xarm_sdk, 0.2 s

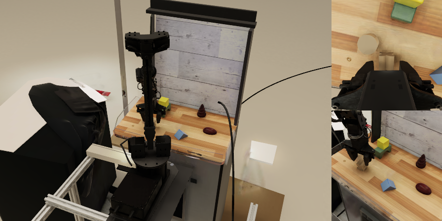R 241 103 43, 14 3 -99, 23 -97 0, 40. Camera -589 -269 723, 76 29 -58, 36 -93 0
arm.set_servo_cartesian([241.2, 103.0, 42.8, 179.7, -7.9, 13.1])
arm.set_gripper_position(611)

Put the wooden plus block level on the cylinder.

arm.set_servo_cartesian([241.7, 103.2, 26.6, 179.6, -7.2, 13.2])
arm.set_gripper_position(598)
